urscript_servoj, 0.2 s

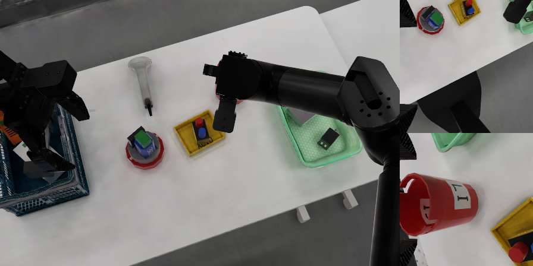R joints -88 -35 118 -71 31 0 52, 620 -302 149, 42 -28 -87, 54 84 -1, 101. L joints -94 37 -86 -82 27 23 -93, 471 99 378, -34 -35 -87, -88 44 17, 101. Camera 129 -21 1166, 34 -12 -93, -34 -94 0
servoj([-1.5292, -0.6117, 2.0576, -1.2474, 0.5462, 0.0004, 0.9048]) # right
rq_move(1) # right
servoj([-1.6326, 0.6423, -1.5057, -1.4228, 0.4630, 0.3955, -1.6167]) # left
rq_move(1) # left

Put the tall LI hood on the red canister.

servoj([-1.5134, -0.5895, 2.0443, -1.2064, 0.5509, -0.0223, 0.8914]) # right
rq_move(0) # right
rq_move(2) # left
